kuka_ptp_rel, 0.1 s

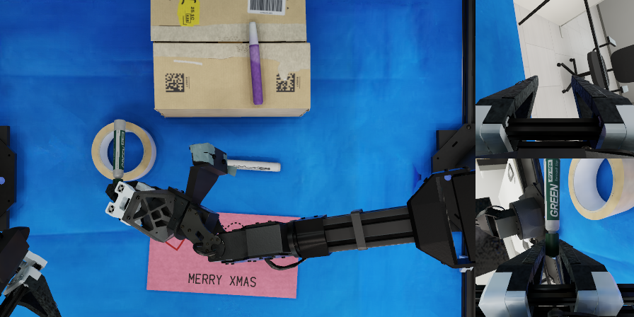R joints 11 31 -6 103 -32 2, -16 168 133, 36 80 -49, -21 -44 -87, 13. L joints -43 -39 69 -1 -10 -53, -212 243 205, -64 -69 -35, -62 19 76, 40. Camera 10 -4 851, 3 -2 -100, 0 -100 2

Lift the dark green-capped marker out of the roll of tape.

R: PTP_REL {A1 0.07, A2 -1.00, A3 2.16, A4 -2.89, A5 0.41, A6 -1.32}
R: GRIP(0.0)
L: PTP_REL {A1 0.00, A2 0.01, A3 0.00, A4 0.08, A5 0.00, A6 -0.12}
L: GRIP(40.0)
